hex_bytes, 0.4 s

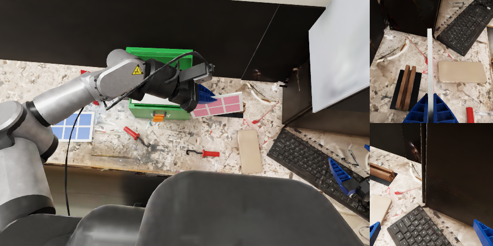R 440 646 81, -25 59 77, 94 -2 33, 102. L 81 683 259, 81 58 -6, 4 -17 -98, 5. Camera 914, 0 97 26, 100 0 0

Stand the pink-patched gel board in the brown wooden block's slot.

80080080080080080000081079A91A8147E9847FFF
